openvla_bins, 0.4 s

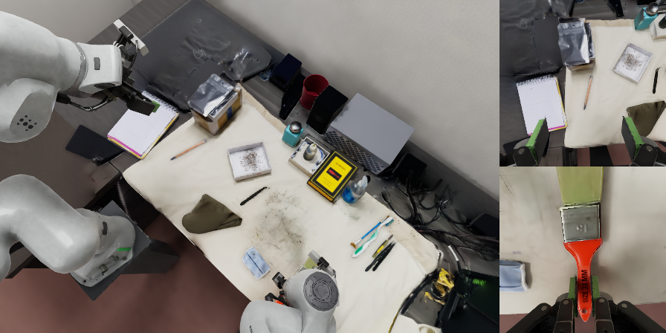R 113 373 873, -6 40 92, 73 65 -23, 18. L -247 -167 697, 30 -1 95, 72 66 -22, 87. Camera 987, 0 -33 -94

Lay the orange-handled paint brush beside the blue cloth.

128 131 136 128 128 128 1 128 128 128 128 128 128 254
